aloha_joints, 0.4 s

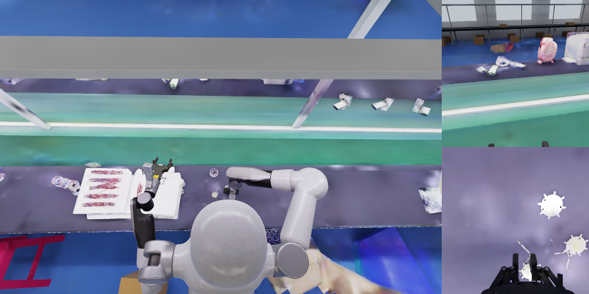R joints 96 25 -122 -99 2 -12 58, 319 -58 50, -12 4 -99, 12 99 3, 16. L joints 14 19 -20 -125 -20 41 -16, 467 321 228, 95 -13 -28, -13 -99 0, 69. Camera 54 23 1224, 45 -2 -89, 0 -100 2
[0.239, 0.336, -0.341, -2.187, -0.354, 0.714, -0.277, 1.00, 1.681, 0.436, -2.134, -1.727, 0.031, -0.201, 1.011, 0.24]

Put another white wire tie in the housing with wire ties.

[0.239, 0.336, -0.341, -2.187, -0.354, 0.714, -0.277, 1.00, 1.648, 0.444, -2.098, -1.471, 0.192, -0.308, 1.060, 0.19]
